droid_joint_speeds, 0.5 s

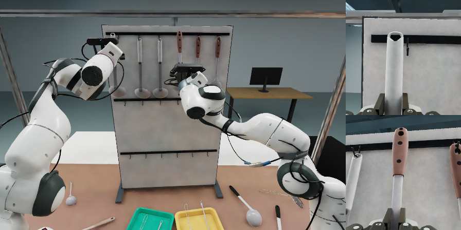R joints 20 20 37 -56 -119 140 93, 611 -26 914, 91 16 39, 18 -98 -2, 13. L joints 55 -23 -58 -80 25 163 -43, 603 308 974, 99 7 14, 7 -100 1, 25. Camera -394 -2 1057, 92 1 -38, 2 -100 0

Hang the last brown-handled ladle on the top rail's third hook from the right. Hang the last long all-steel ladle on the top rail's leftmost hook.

[0.00, 0.04, -0.02, 0.04, -0.02, 0.03, 0.02, 1.00, 0.00, 0.00, 0.00, 0.00, 0.00, 0.00, 0.00, 1.00]
